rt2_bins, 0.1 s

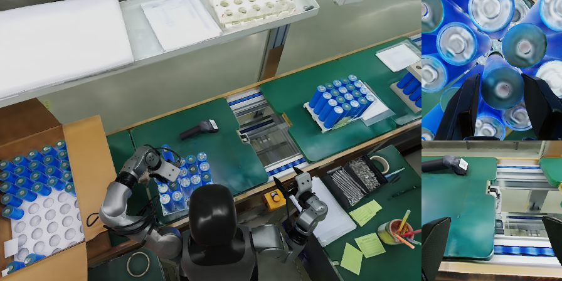R 238 -275 156, 88 38 -28, 38 -92 -3, 82. L 257 159 156, -10 -31 -95, -83 55 -9, 37. Camera -89 18 1059, 48 -2 -88, -7 -100 -1

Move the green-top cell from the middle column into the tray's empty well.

0 128 128 128 128 128 128 0 128 128 128 128 128 128 187
